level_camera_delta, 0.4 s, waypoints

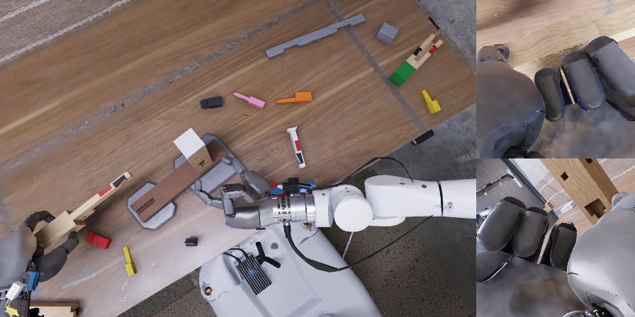R -55 637 112, -67 -4 74, 74 3 67, 62, tips -28 -128 240, -27 -197 240, -4 -138 138, 19 -142 130, 32 -145 124. L -347 616 -12, 12 97 22, -85 -1 52, 37, tips -50 144 230, -48 189 231, -18 138 131, 4 142 127, 22 145 123. Camera 768, 0 98 21, 100 0 0

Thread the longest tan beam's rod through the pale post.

R500500500500500500502t500500500i500500500 L586468519501501499463t500500500l500500500
